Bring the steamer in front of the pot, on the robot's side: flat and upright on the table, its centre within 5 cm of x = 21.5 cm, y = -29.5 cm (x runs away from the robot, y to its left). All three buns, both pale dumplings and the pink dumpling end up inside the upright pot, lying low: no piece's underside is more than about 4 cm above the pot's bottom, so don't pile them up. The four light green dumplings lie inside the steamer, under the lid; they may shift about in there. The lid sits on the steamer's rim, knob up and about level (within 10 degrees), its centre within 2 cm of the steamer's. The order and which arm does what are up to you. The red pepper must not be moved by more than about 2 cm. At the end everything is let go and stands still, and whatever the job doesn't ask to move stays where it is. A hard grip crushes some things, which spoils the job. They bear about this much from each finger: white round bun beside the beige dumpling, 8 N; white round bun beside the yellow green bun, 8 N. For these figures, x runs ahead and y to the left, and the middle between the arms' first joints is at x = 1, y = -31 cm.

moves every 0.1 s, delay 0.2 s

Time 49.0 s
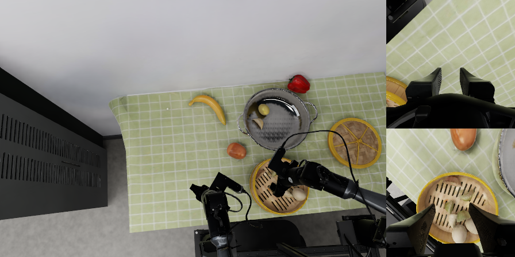C575 R582739263485599496559512580068 L518732250499600510415494552029

R484527512500505498500
R490529507
R491529507
R492523506
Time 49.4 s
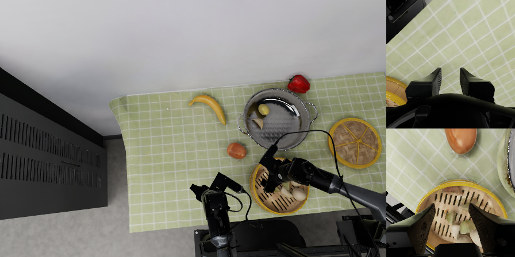C575 R577747266488599495565512575068 L518732250499600510415494552029

R495519505
R497512504
R497507503
R498505503
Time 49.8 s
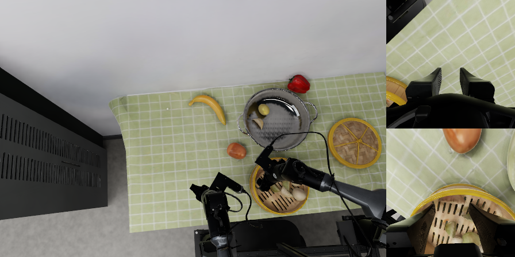C575 R576752267487599495566512575068 L518732250499600510415494552029

R498504503
R499504503
R499504503
R499503502
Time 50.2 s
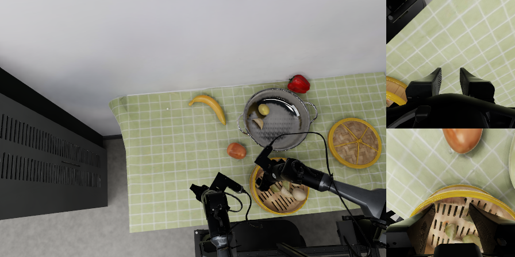C575 R575753267487599496566512575068 L518732250499600510415494552029

R499502501
R499501501501499501476
R499501500500499501476
R499500500500499500487
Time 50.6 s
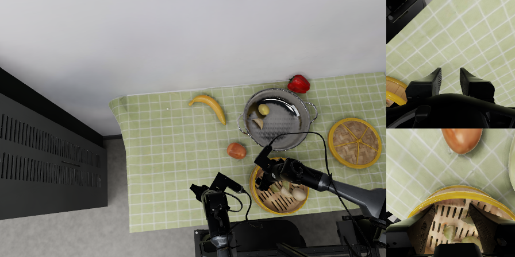C575 R575754267487599497565511575058 L518732250499600510415494552029

R500500500500500500491
R500500500500500500491
R500500500500500500491
R502489500
R503479499
R505469500
R505460502
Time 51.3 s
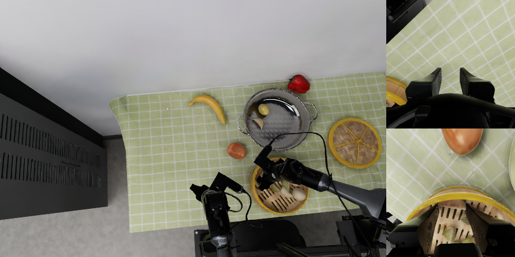C575 R575753268486599497565511575053 L518732250499600510415494552029

R506453507502500503490
R506449511503500506490
R506463510503500505490
R504478507501500503490
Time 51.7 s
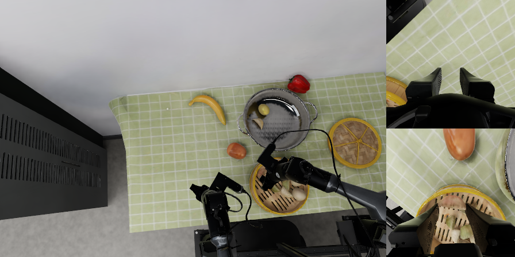C575 R576741268484599498564512576053 L518732250499600510415494552029

R503490503
R503494501
R503495501
R503495501
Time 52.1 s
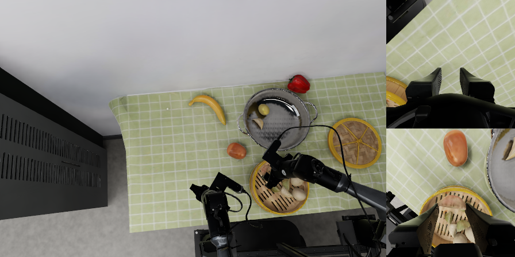C575 R576737270482598500563512576053 L518732250499600510415494552029

R502495501
R500495501
R500497500
hold
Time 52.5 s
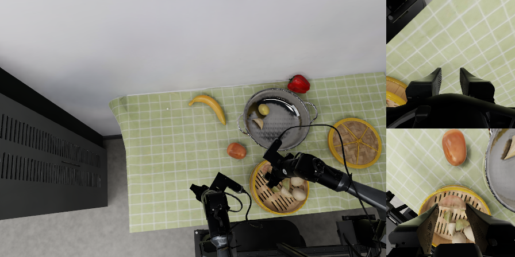C575 R577736270482598499564512576053 L518732250499600510415494552029

hold
hold
hold
hold
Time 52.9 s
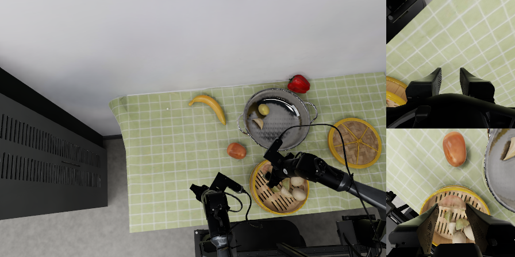C575 R577735270481598499564513576053 L518732250499600510415494552029

R505501514502502501490
R510500528505505502490
R510500528505505502490
R510499533506505503490
R511499538507505503490
R513499544508506503490
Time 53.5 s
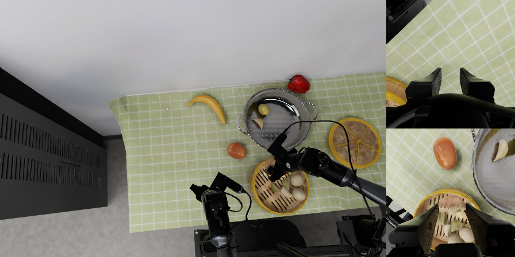C575 R580735277480598503568512573053 L518732250499600510415494552029

R510500535507505502490
R510500536507504502490
R511500539508505502490
R513500545508506503490
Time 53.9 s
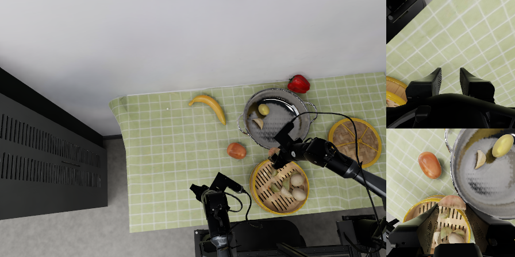C575 R584734288477597509572510569053 L518732250499600510415494552029

R509501537507504502490
R509501537507504502490
R509501540508505502490
R512501546509506502490
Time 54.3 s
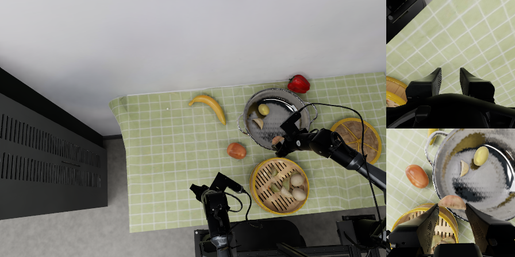C575 R588734300475596516576509564053 L518732250499600510415494552029

R509501537507504502490
R510501537507504502490
R510501540508505502490
R512501546509506503490
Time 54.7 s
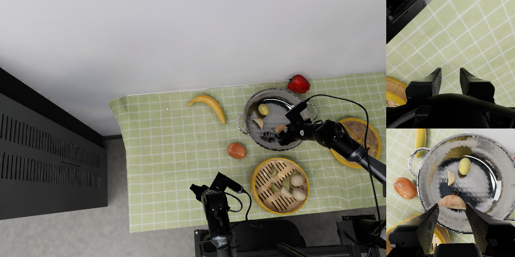C575 R593734311474594524580507560053 L518732250499600510415494552029

R509501537507505502490
R509508536506505501490
R509515536506505501490
R509518535506505501490
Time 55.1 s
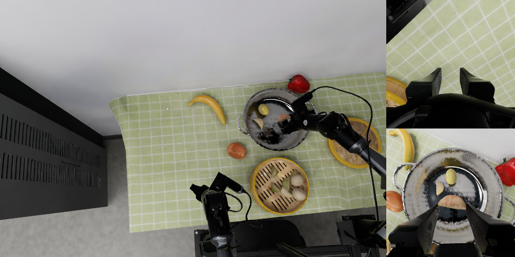C575 R596734323474592531584506555053 L518732250499600510415494552029

R508527530502503499490
R505534524499501498490
R502529516
R501533511498500497490
